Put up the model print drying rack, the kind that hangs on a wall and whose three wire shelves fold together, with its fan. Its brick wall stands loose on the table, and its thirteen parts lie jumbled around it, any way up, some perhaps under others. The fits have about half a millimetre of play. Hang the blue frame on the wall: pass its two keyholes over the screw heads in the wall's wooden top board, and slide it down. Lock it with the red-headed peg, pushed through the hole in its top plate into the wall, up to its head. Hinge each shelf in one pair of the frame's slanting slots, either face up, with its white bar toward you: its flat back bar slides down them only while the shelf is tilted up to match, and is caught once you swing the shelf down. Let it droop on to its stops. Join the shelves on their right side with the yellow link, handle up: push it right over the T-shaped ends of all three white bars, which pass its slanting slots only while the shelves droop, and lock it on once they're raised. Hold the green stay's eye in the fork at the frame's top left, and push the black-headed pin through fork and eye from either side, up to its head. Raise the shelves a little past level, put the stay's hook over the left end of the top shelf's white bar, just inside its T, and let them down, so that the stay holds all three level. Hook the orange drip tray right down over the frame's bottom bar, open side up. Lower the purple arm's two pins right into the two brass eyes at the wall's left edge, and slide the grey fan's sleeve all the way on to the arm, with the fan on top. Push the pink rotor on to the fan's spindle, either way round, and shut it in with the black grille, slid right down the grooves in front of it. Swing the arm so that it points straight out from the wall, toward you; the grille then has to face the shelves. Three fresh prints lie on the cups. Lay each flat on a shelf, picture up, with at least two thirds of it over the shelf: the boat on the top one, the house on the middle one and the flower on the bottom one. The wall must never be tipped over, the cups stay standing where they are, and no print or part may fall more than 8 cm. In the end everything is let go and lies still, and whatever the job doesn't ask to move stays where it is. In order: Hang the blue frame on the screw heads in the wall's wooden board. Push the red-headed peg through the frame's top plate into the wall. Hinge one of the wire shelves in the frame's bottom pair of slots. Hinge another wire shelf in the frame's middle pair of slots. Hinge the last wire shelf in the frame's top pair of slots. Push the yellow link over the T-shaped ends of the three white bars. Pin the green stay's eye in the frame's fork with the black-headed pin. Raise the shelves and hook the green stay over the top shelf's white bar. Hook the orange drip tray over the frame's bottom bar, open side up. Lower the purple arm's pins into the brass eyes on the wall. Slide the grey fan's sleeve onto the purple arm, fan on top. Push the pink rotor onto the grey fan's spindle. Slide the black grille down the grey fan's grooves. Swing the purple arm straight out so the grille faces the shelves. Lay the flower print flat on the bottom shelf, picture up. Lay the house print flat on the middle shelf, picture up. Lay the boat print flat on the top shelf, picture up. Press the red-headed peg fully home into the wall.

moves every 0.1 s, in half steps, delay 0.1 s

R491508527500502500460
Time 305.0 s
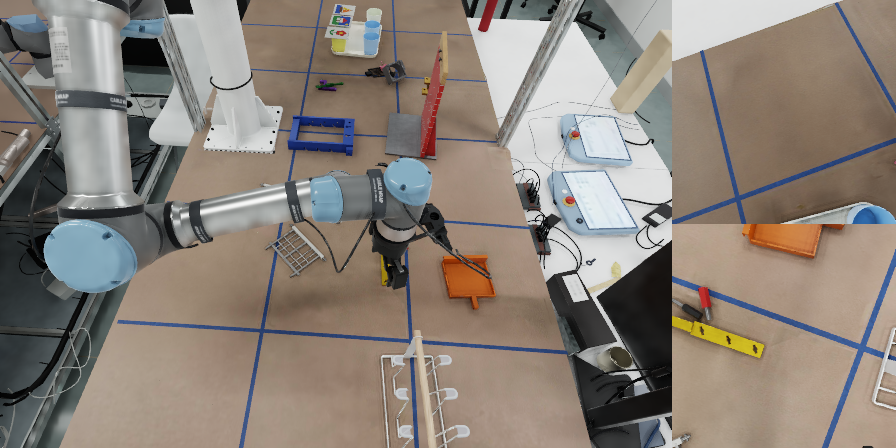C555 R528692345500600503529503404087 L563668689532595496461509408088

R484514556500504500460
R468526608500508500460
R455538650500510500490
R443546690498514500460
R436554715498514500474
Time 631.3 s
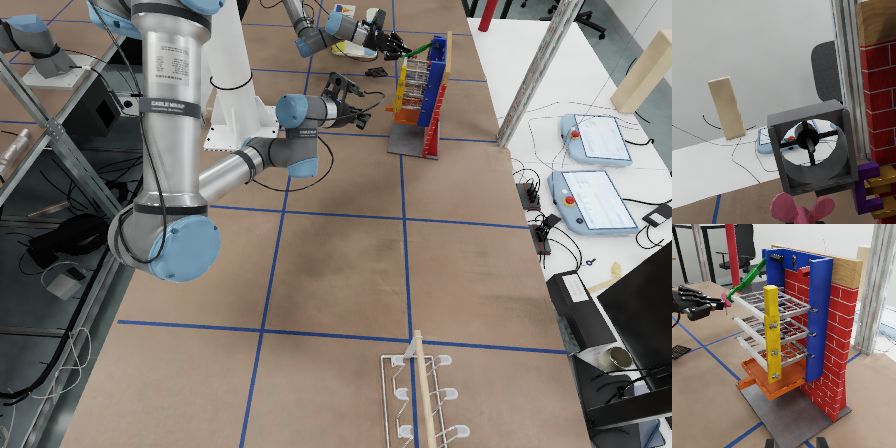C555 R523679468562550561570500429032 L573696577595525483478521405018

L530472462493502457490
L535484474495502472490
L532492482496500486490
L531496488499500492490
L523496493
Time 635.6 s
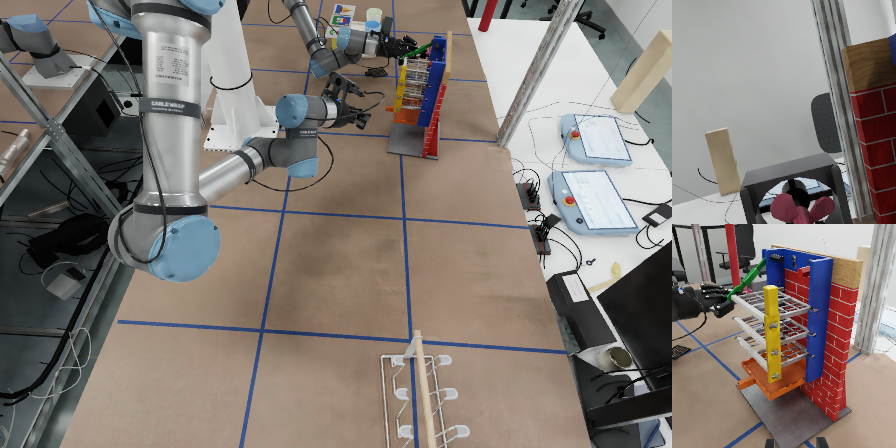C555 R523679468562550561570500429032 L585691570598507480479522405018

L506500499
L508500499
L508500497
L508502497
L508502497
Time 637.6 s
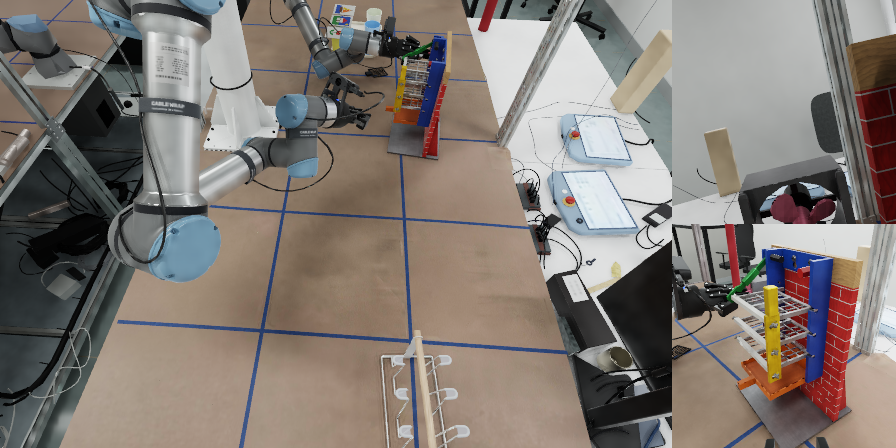C555 R523679468562550561570500429032 L588691569598507480478522405023

hold
L502500498
L504498498
hold
L504498500
L506500499
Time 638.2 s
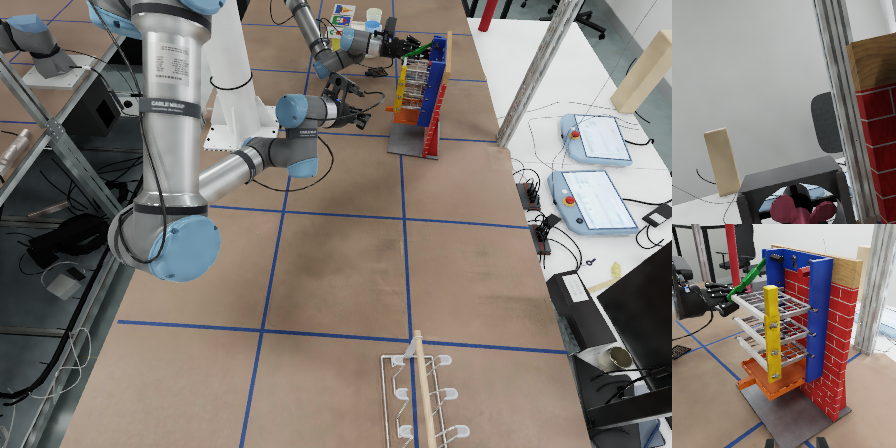C555 R523679468562550561570500429032 L588691569598507480478522405022

L506500499
L506500499
L504500500
L504500500
L506500499
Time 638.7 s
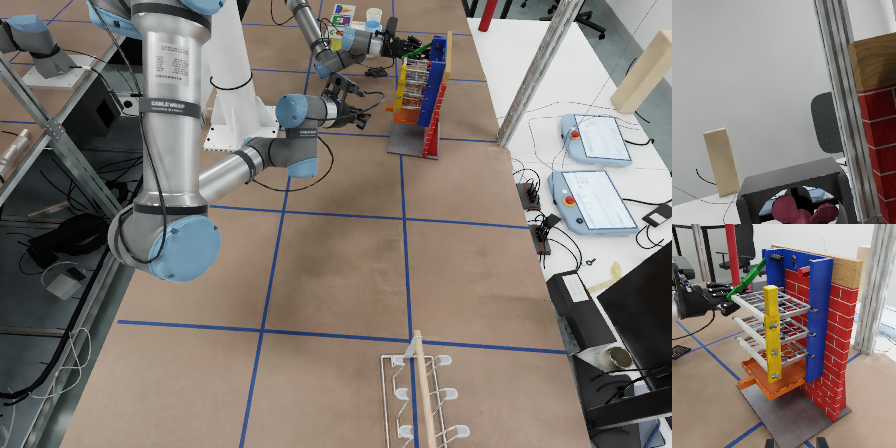C555 R523679468562550561570500429032 L589691569598507480478522405022

L504500500
L504500500
L506500499
L506500497
L506500497
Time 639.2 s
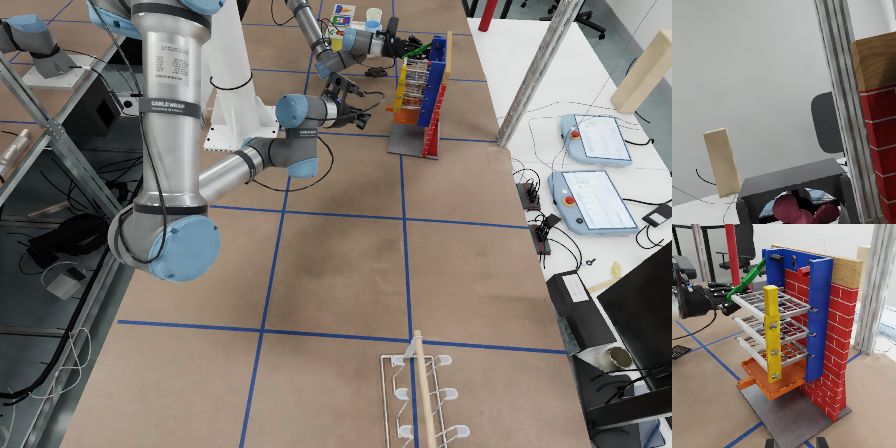C555 R523679468562550561570500429032 L590691569598507480478522405022

L504500498
L504500500
L506500499
L504500500
L506500499
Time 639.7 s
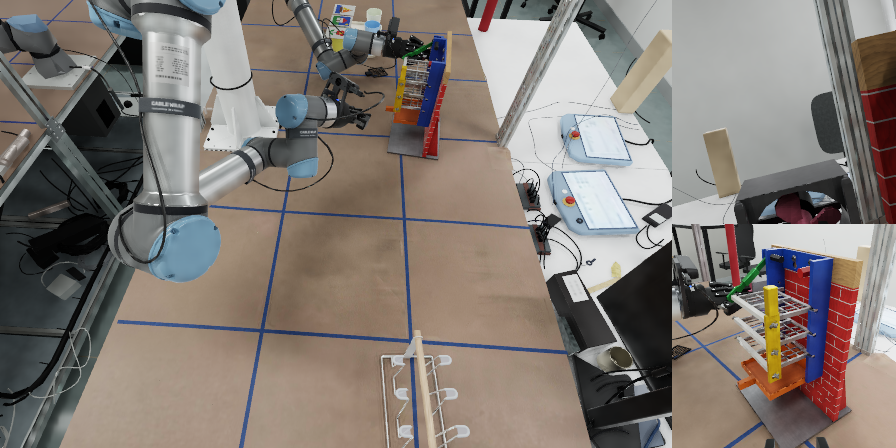C555 R523679468562550561570500429032 L591691569598507480478522405022

L506500499
L506500499
L506500499
L504500500
L504500498
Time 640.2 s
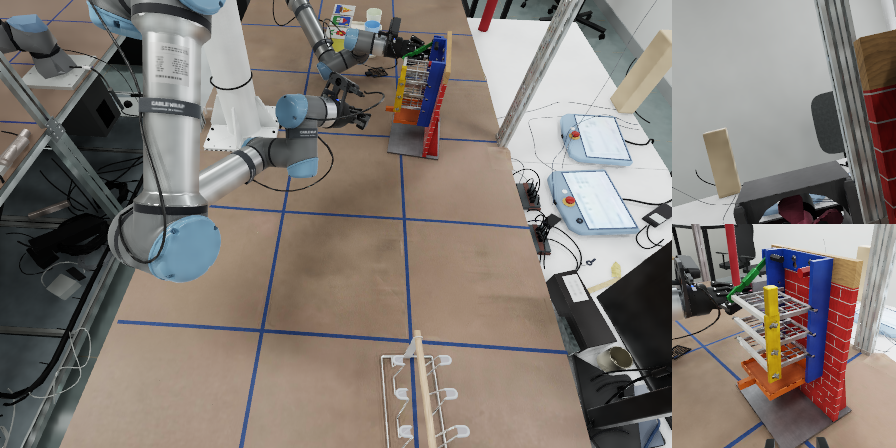C555 R523679468562550561570500429032 L592691569598507480478522405022

L506500497
L504500498
L504500500
L504500500
hold
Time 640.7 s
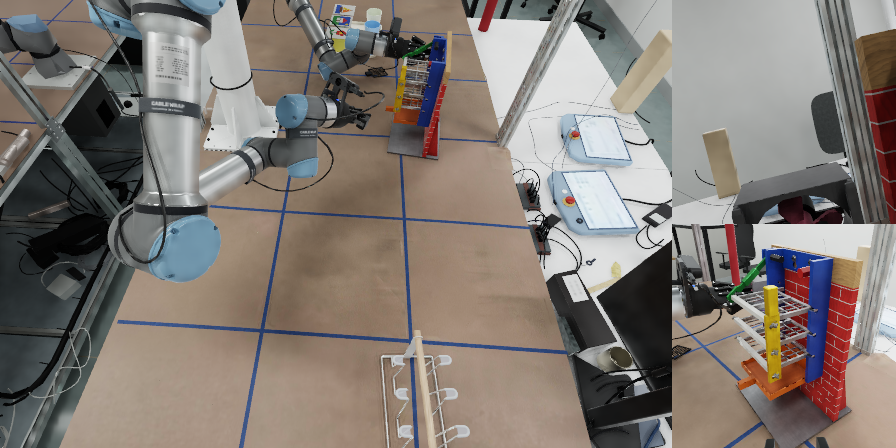C555 R523679468562550561570500429032 L593691568598507480478522405022

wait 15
L482500504
L464498506
L451500512502500500500
L443500513506500499500
L440506519514502500500
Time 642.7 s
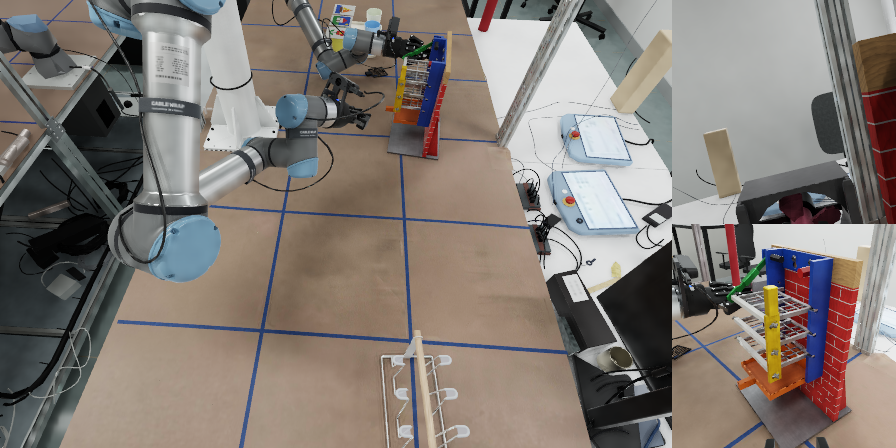C555 R523679468562550561570500429032 L590691569598507480478522405022

L440510523525502503500
L441520531539506504526
L442526537549506506526
L439540547569512508526
L436552558588514512526
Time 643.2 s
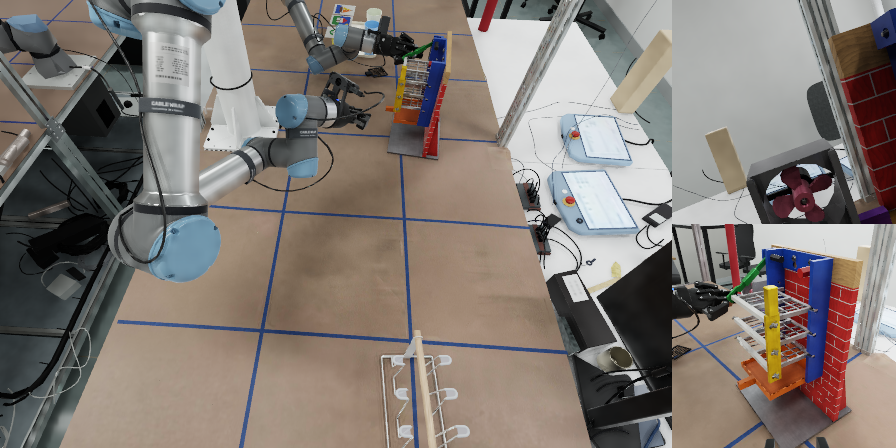C555 R523679468562550561570500429032 L581693573597511479477536409027

L428564571608522514515
L423574581625526518500
L415580588635532521500
L412586595641538522500
L408588597642544526500
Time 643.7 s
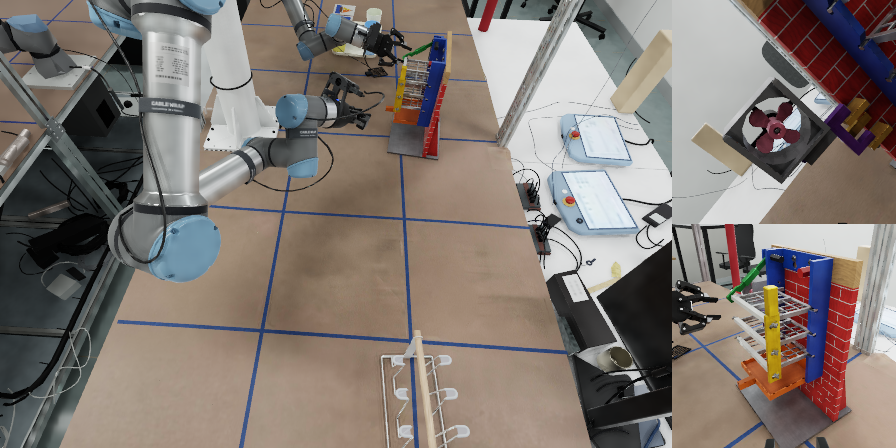C555 R523679468562550561570500429032 L571702583593530481464576445048

L407588599642548528500
L407590601641552532500
L405590603639556536500
L405590605636560541500
L403590606634564545500
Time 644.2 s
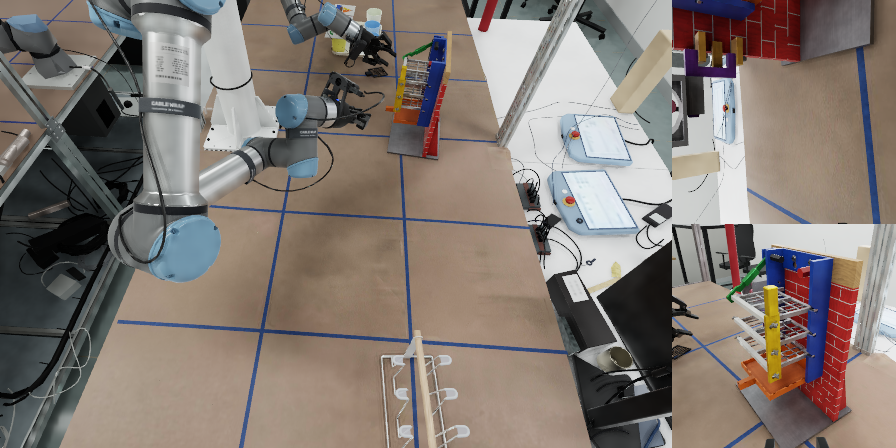C555 R523679468562550561570500429032 L558715598583555491447583519048

L403590606628566550500
L403590606625568554500
L411582599611564554500
L418576590599560553500
L434560572577548543500
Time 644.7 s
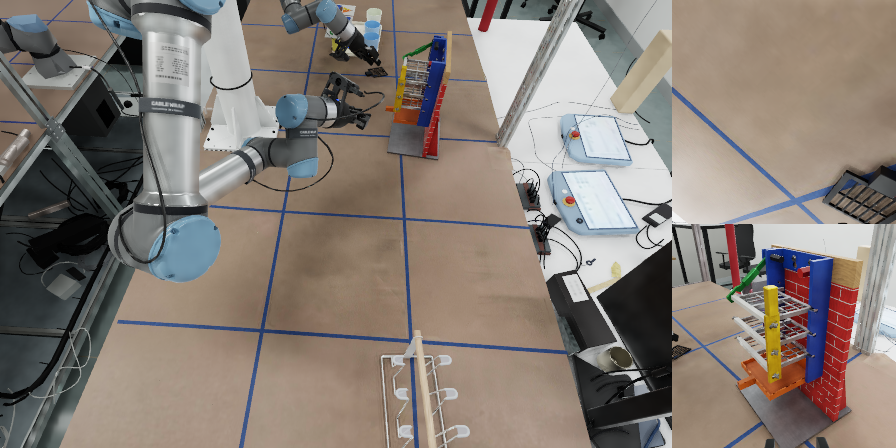C555 R523679468562550561570500429032 L544728613566574509449535579048

L448546556558538536500
L464530536537524524500
L478518523522514516500
L487510512511508509500
L493506507506504503500
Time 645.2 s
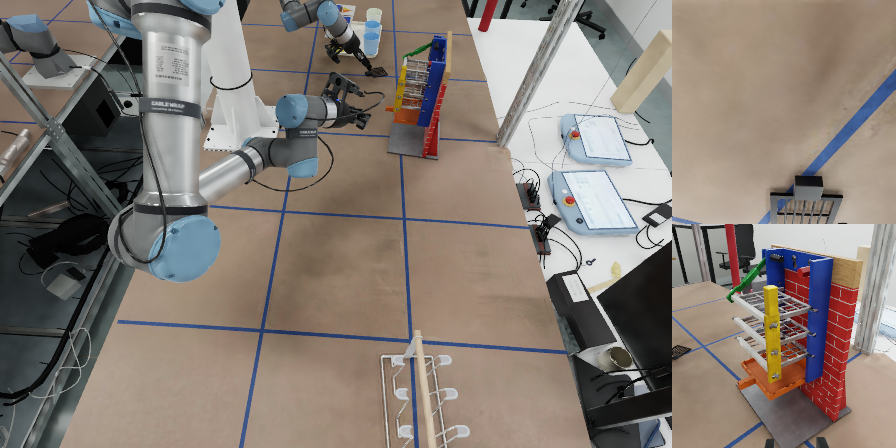C555 R523679468562550561570500429032 L537735621556580521462502592048

L496502502
hold
hold
hold
hold
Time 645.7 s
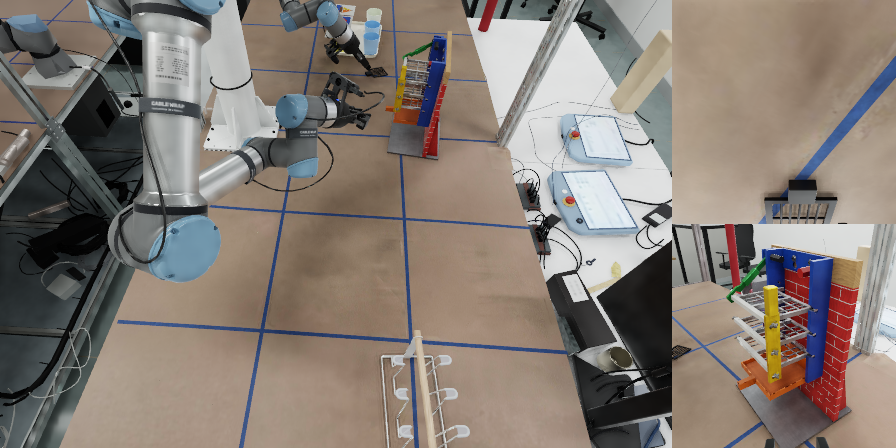C555 R523679468562550561570500429032 L536735622555580522463500593048

hold
L502514502
L502528502
L502536504
L504542504
L506538503
L508532503
L508528503
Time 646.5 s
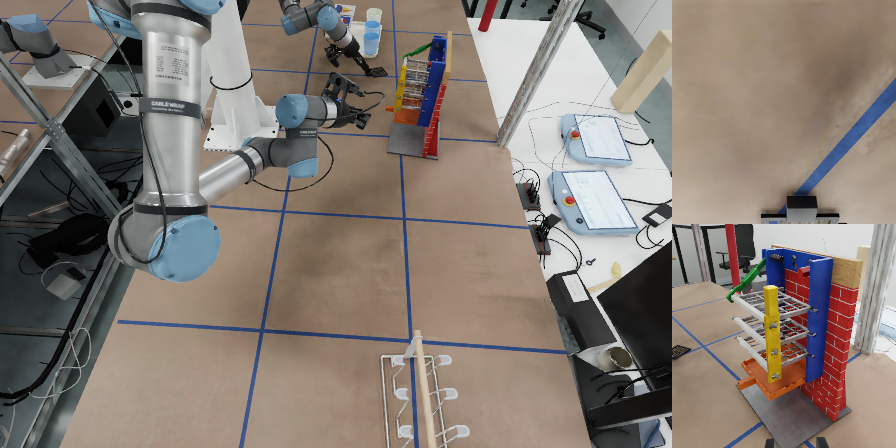C555 R523679468562550561570500429032 L536740622555580522463500593048

L510524503
L512522503
L512520503
L515520504
L515518504
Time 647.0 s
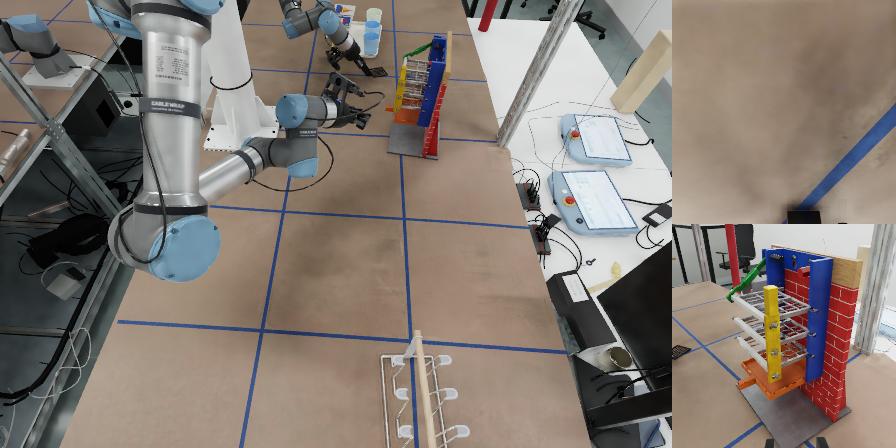C555 R523679468562550561570500429032 L538744623555580522463500593048

L510514503500500500460
L508510503500500500460
L506506501500500500460
L504504502
L504502500500500500463
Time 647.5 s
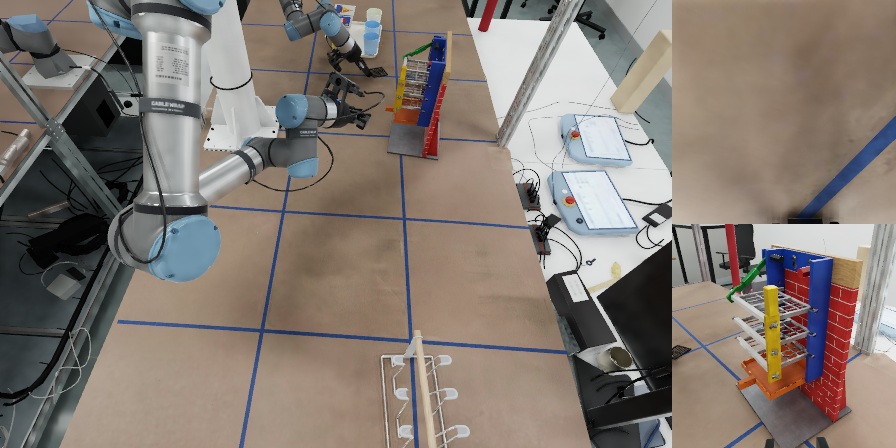C555 R523679468562550561570500429032 L539746623556580522463500593031

L502500500498500500477
L502500500500500500477
L502500500500500500477
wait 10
L498482500
L498466500
L498438500
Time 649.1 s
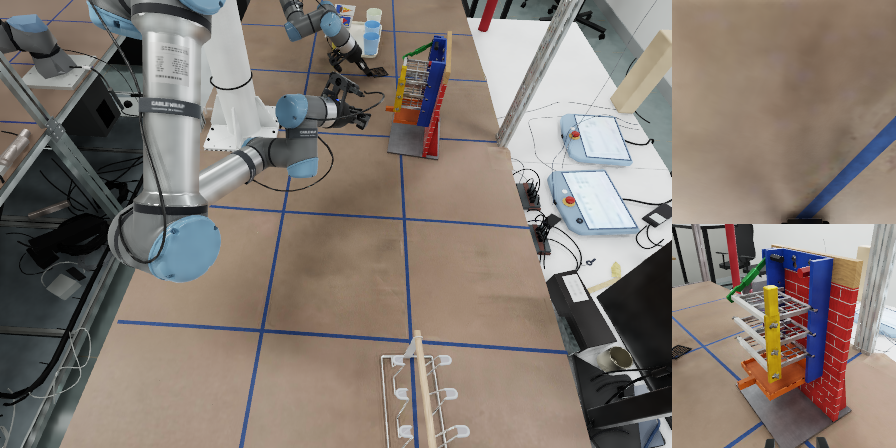C555 R523679468562550561570500429032 L539745623556580522463500593024

L500416500
L500428500
L500446500
L500468500
L500482500
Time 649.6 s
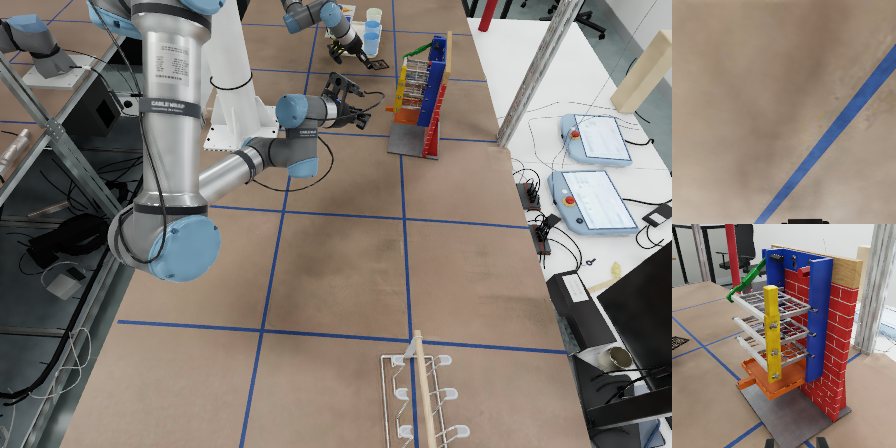C555 R523679468562550561570500429032 L539736623556580522463500593024

L500492500
hold
hold
L500506500
L500506500
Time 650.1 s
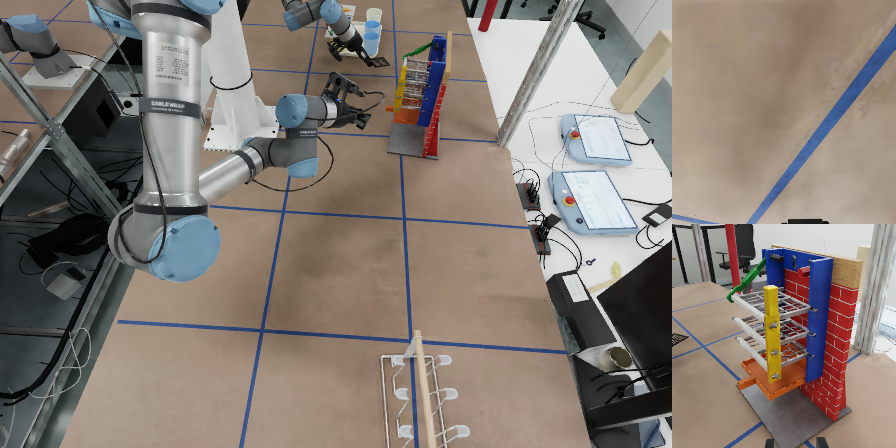C555 R523679468562550561570500429032 L539734624556580522464500593024

L500506500
L500506500
L500504498
hold
hold
hold
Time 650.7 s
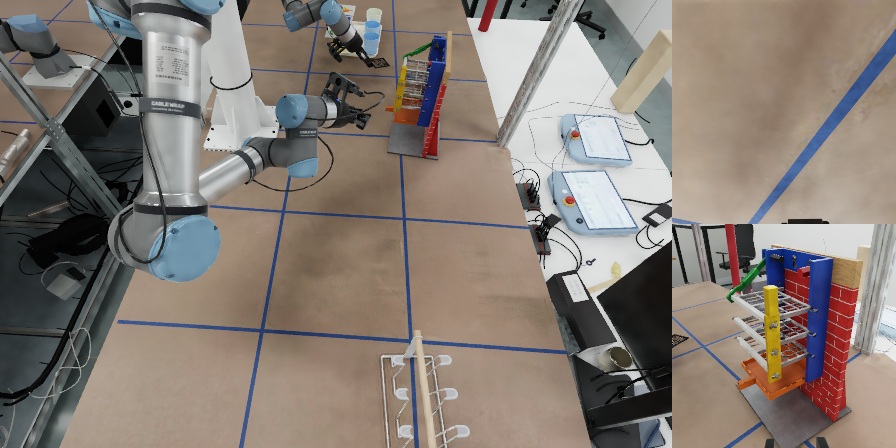C555 R523679468562550561570500429032 L539735624556580522463500593024

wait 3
L511480489488488499490
L521460475474474499490
L541430455453454497490
L557404439437436495490
L568384426427424494490
L575372419419416495490
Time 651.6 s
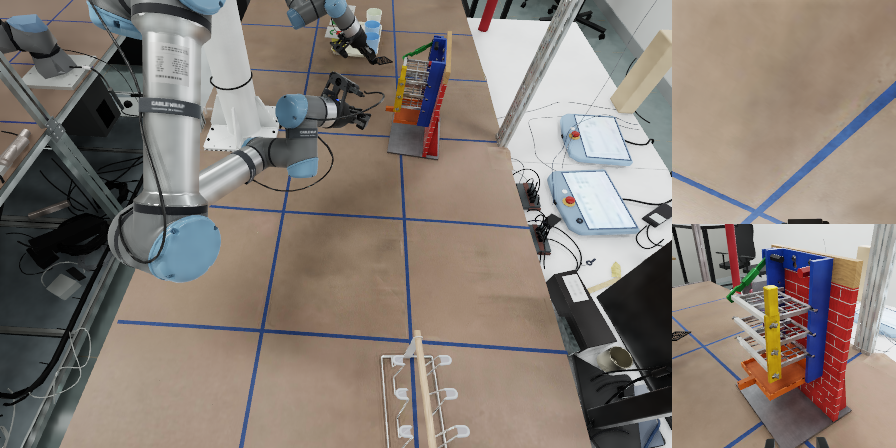C555 R523679468562550561570500429032 L543728619553583518449515585024

L581364414415412494490
L583360412413410494490
L582358410411408494490
L582358410411408494490
L582358410409408494490
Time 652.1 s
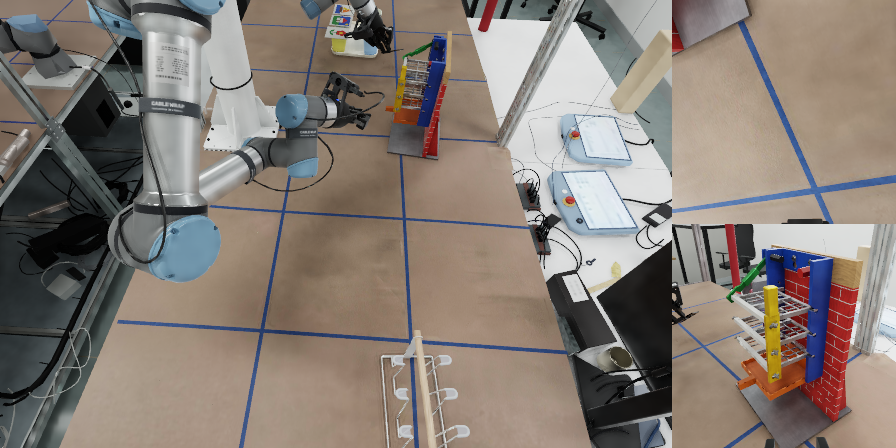C555 R523679468562550561570500429032 L555708606551586504420546540024

L584356410409408494490
L584356410409408494490
L584356410411408494490
L585358412411408494490
L585358412411406494490
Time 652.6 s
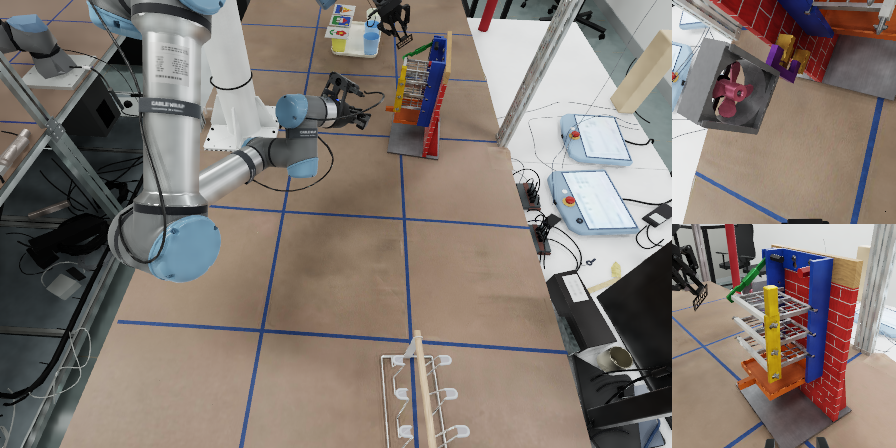C555 R523679468562550561570500429032 L567687592556582490418552475024

L587358412411406494490
L587358414411406492490
L587360414411408492490
L585362416411408492490
L574390427421420493490
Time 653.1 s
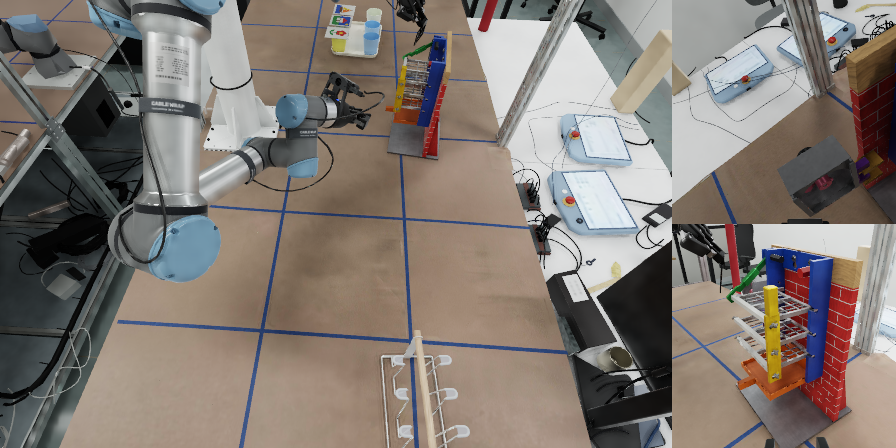C555 R523679468562550561570500429032 L580666579566573483446530421024

L565418436433432496490
L545460457453452497490
L529492473470470497490
L517510486484482498490
L509520491492492499490
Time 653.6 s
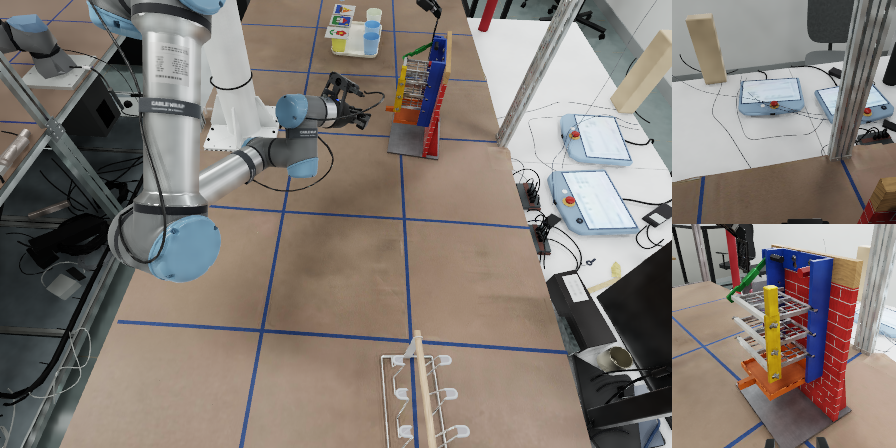C555 R523679468562550561570500429032 L588655570573566483476502403024

L504518496496496500490
L502516498
L502510498
L500508500
L500506500
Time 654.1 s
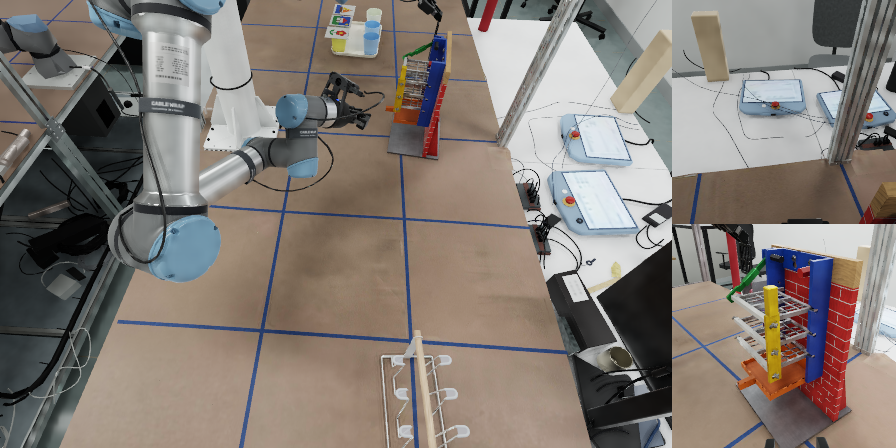C555 R523679468562550561570500429032 L589657569574566483478500402024

hold
hold
hold
hold
hold
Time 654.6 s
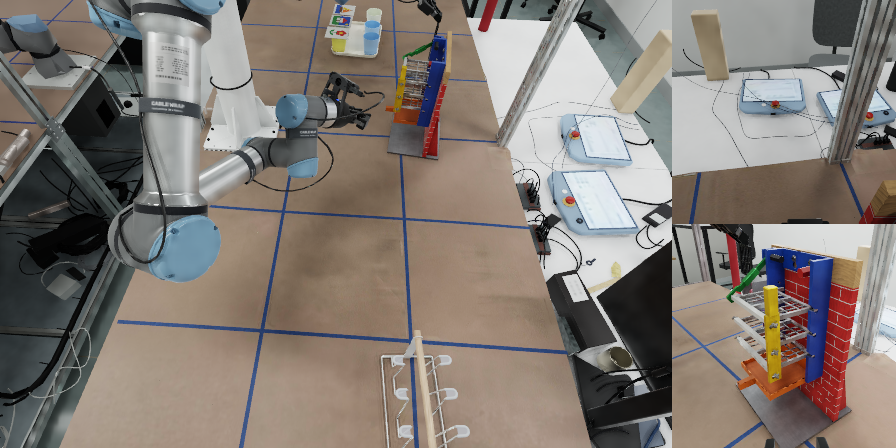C555 R523679468562550561570500429032 L589658569573566483479499402024

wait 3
L500502500498500498490
L500504500
L498506500498502496490
L498508500
L498508500
L500508500
L500508500
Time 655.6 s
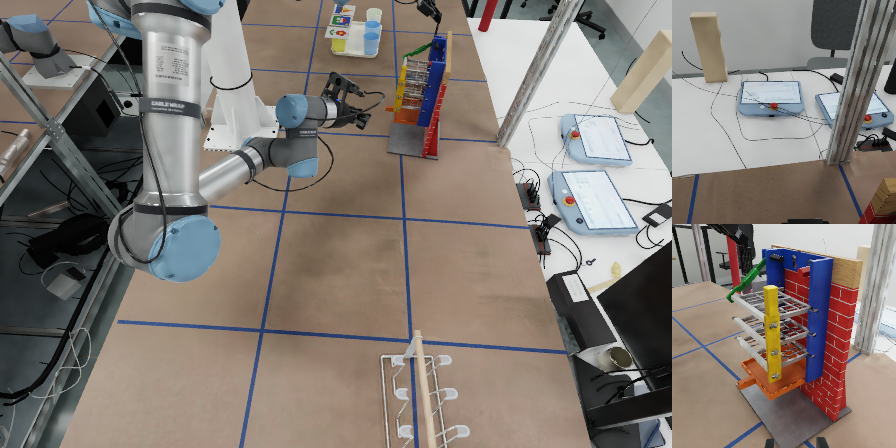C555 R523679468562550561570500429032 L589659569574565482478499402024

L500508500
L500508500
L500508500
L500508500
L500508500
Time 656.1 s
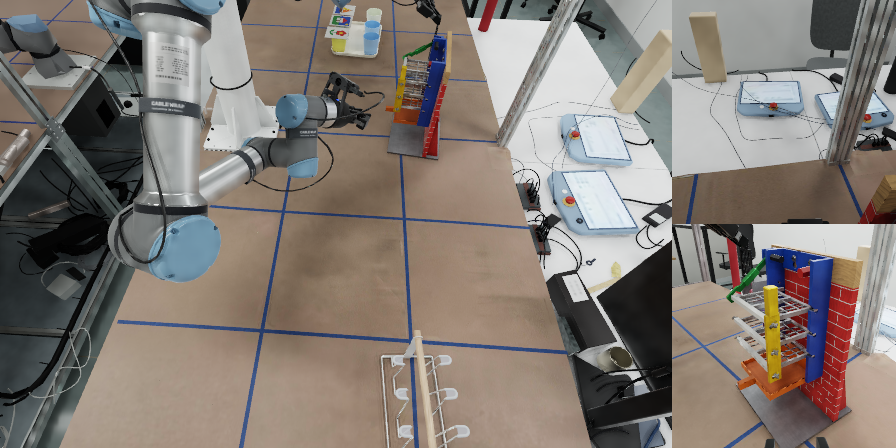C555 R523679468562550561570500429032 L589660569574564482478499403024

L500508500
L500508500
L500508500
L500508500
L500508500
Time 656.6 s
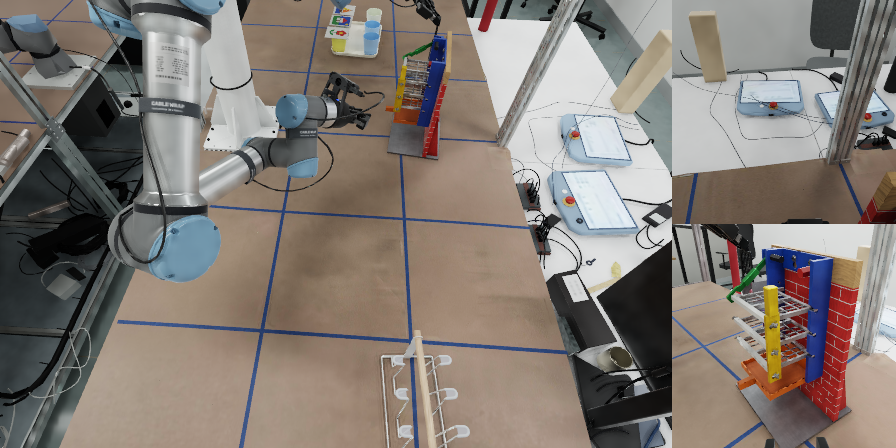C555 R523679468562550561570500429032 L589661569574564482478499403024

L500508500
L500506500
L500504500
hold
hold
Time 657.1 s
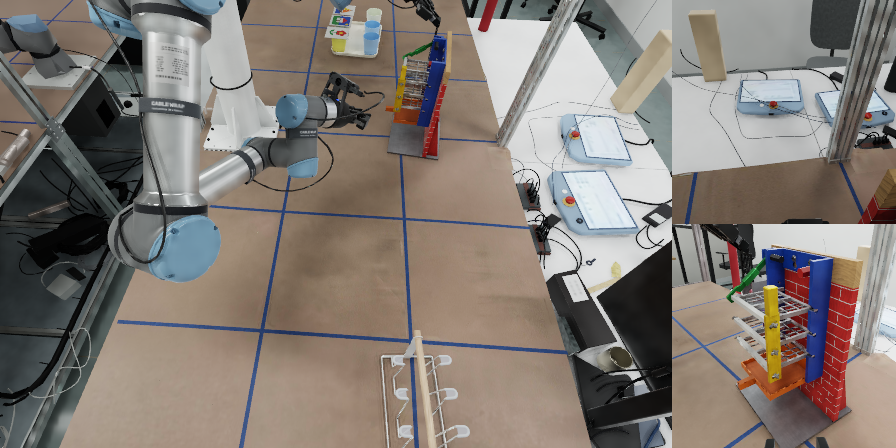C555 R523679468562550561570500429032 L589662569574564482478499403024

hold
L500508500
L500516500
L500522500
L500526500
L500526500
L500528500
L500528500
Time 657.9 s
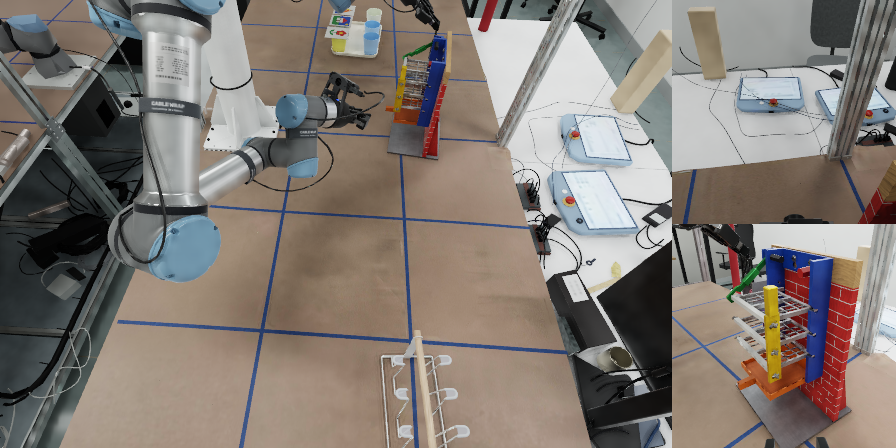C555 R523679468562550561570500429032 L589666569574564482478499403024

L500528500
L500528500
L500528500
L500528500
L500528500
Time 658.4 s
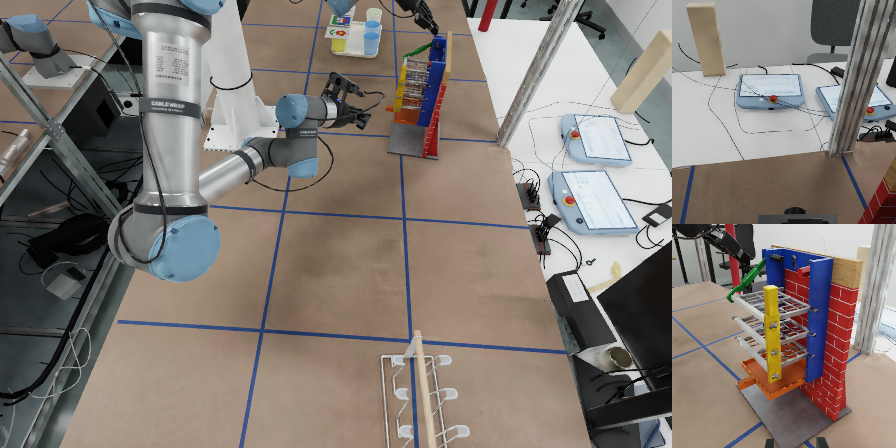C555 R523679468562550561570500429032 L589670569574564482478499403024

L500528500
L500530500
L500530500
L500530500
L500528500
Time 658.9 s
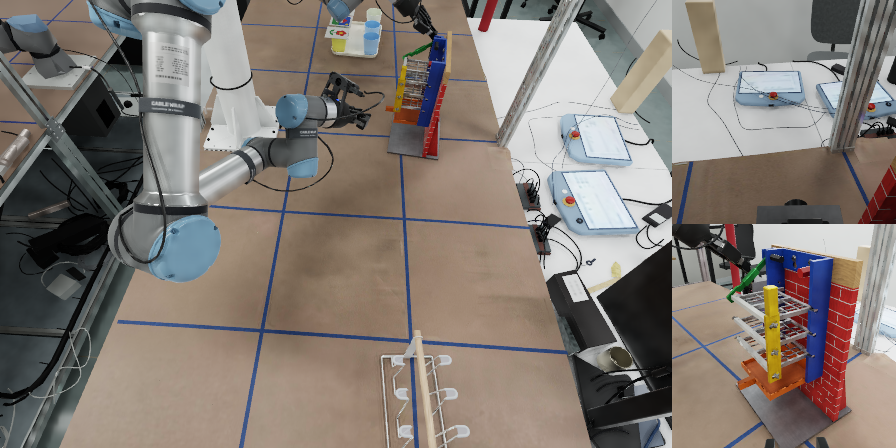C555 R523679468562550561570500429032 L589674569574564482478499403024

L500528500
L500522500
L500514500
L500508500
hold
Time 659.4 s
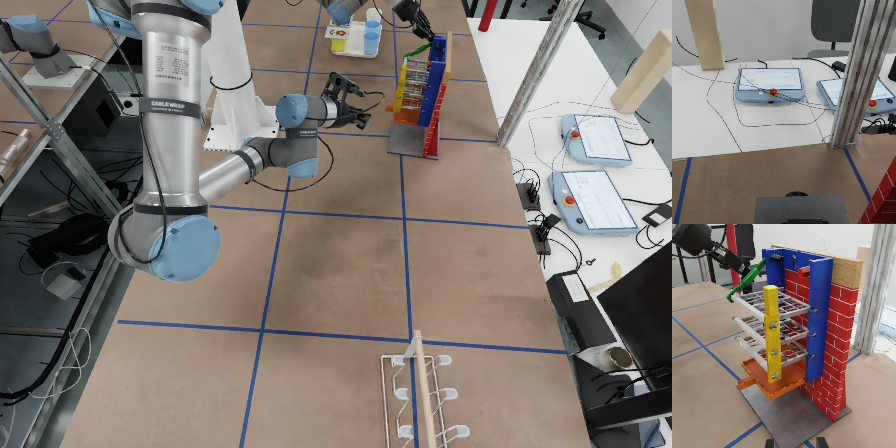C555 R523679468562550561570500429032 L589678569574564482478499403024

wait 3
L500500498
L500502498
hold
hold
L500500498500500500514
L498500498500500500512
L498500498500500500512
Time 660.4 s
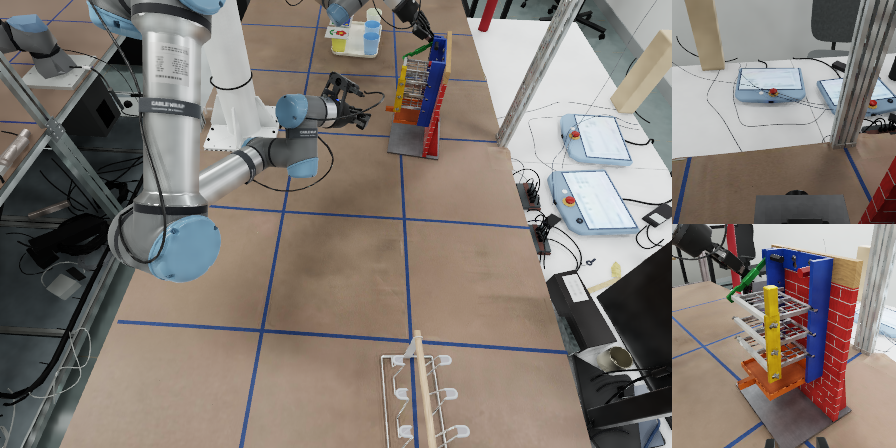C555 R523679468562550561570500429032 L589678569574564482478499403024

L498500498500500500512
L498500500500500500511
hold
hold
hold
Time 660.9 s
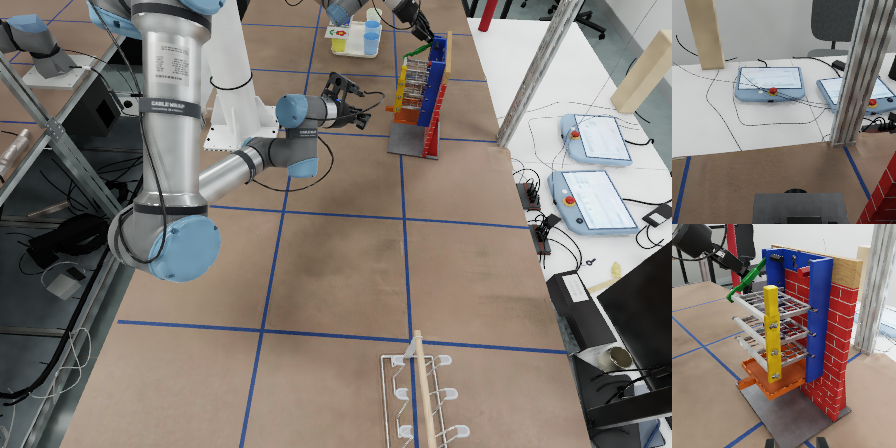C555 R523679468562550561570500429032 L589679569574564482478499403035

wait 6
L492492503
L482482504
L474478505
L472476505
L470474505502500502500
L472472505502498504500
L485472506505498509500
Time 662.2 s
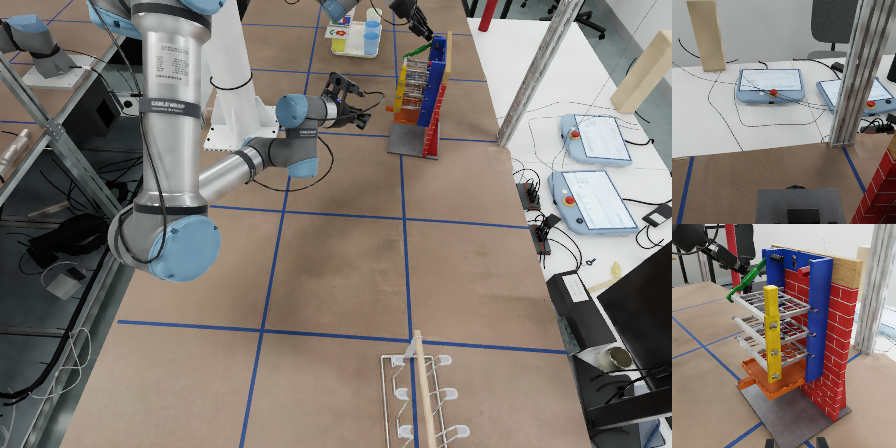C555 R523679468562550561570500429032 L586675570575564482478499402035

L496474504508498515500
L515476504509496523500
L527478503511496529500
L543486503512494535500
L555496504513492541500
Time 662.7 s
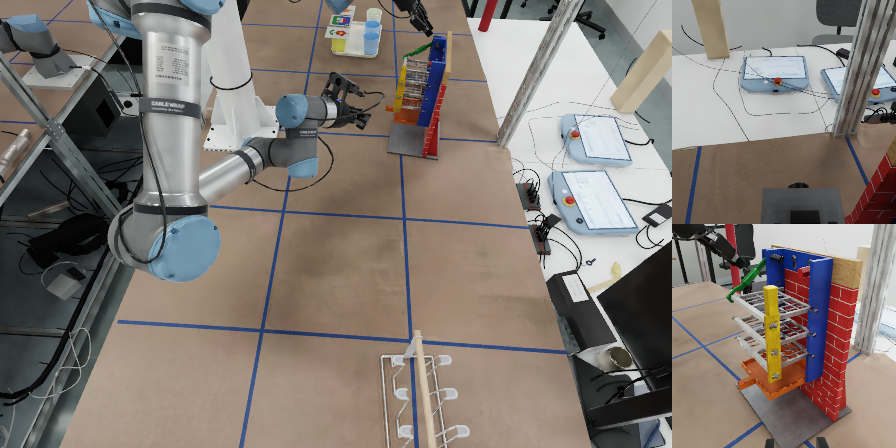C555 R523679468562550561570500429032 L586672571569571486479501402035

L561504503513490545500
L565508503511488547500
L561514503509488547467
L557518504505486548467
L540514501504490536467
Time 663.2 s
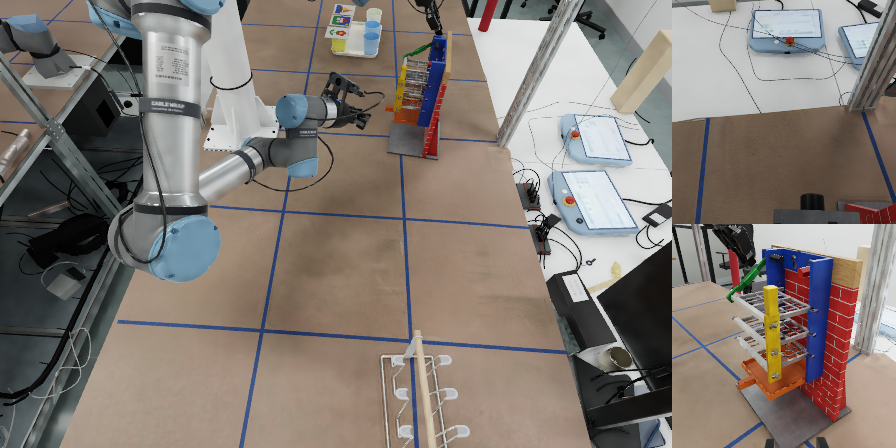C555 R523679468562550561570500429032 L594673572551586494484503401035

L528510501501492524490
L524512499501492524478
L526516499501492526492
L530524499499490528500
L530530499499490528500
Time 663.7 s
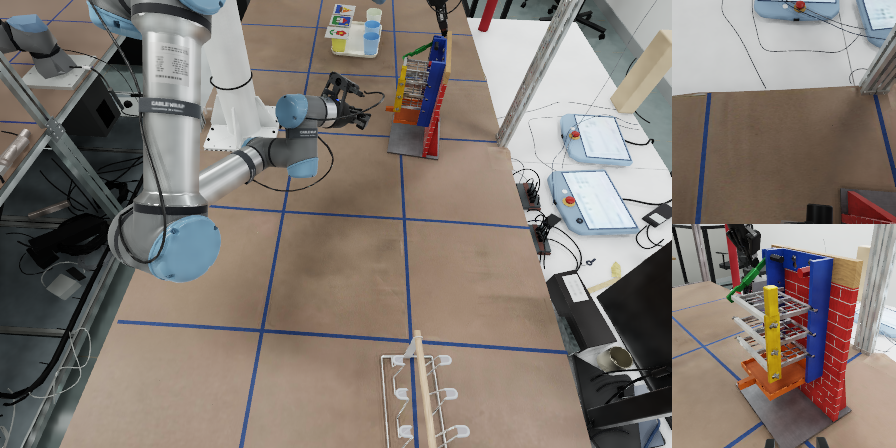C555 R523679468562550561570500429032 L599675572537593498488502401002

L526532497499492524500
L522532498498494518498
L516532498499496512498
L514530498499498506498
L512530497
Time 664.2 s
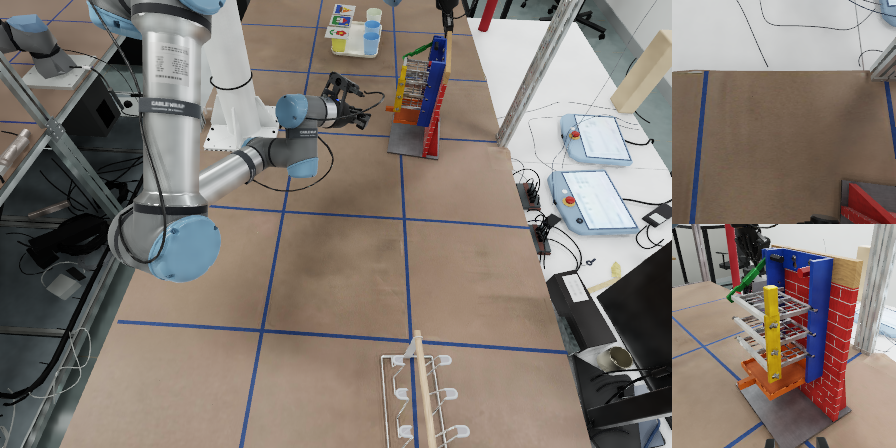C555 R523679468562550561570500429032 L603680572527596498492501400002

L512528497
L500522498
L488516497
L474510505
L463508512
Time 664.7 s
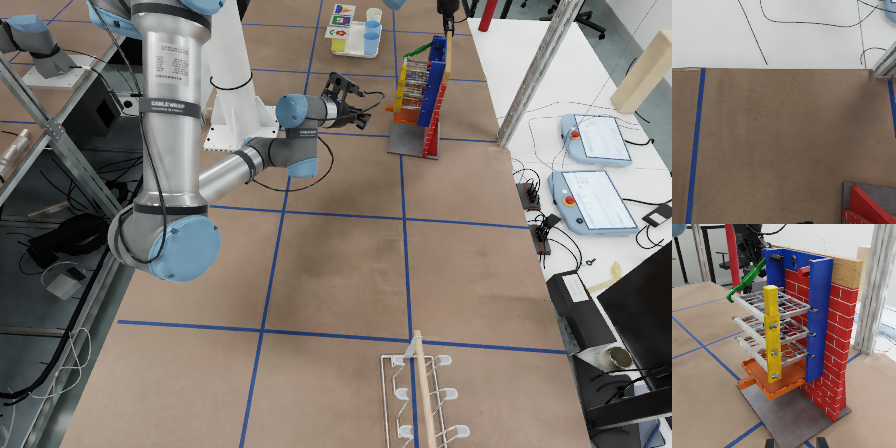C555 R523679468562550561570500429032 L604683572526597498493500400002

L451504516
L444504517
L437502515
L433502512
L430502506
